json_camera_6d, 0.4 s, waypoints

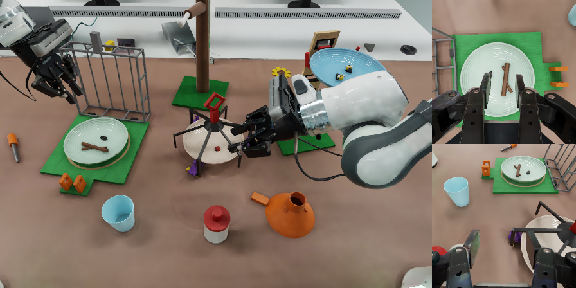R 44 -10 678, -82 27 50, 14 -76 64, 52. L -381 -129 748, 38 67 64, -19 73 -65, 29. Camera 728, 3 -65 -76
{"right": {"position": [0.044, -0.010, 0.678], "rotation": [-0.550, -0.596, -0.585, 0.140, -0.756, 0.639], "gripper": 0.052}, "left": {"position": [-0.381, -0.129, 0.748], "rotation": [0.908, -0.127, -0.399, -0.185, 0.733, -0.655], "gripper": 0.029}}

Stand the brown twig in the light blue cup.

{"right": {"position": [0.044, -0.010, 0.678], "rotation": [-0.551, -0.596, -0.584, 0.137, -0.755, 0.642], "gripper": 0.052}, "left": {"position": [-0.383, -0.085, 0.796], "rotation": [0.908, -0.116, -0.403, -0.194, 0.735, -0.649], "gripper": 0.029}}
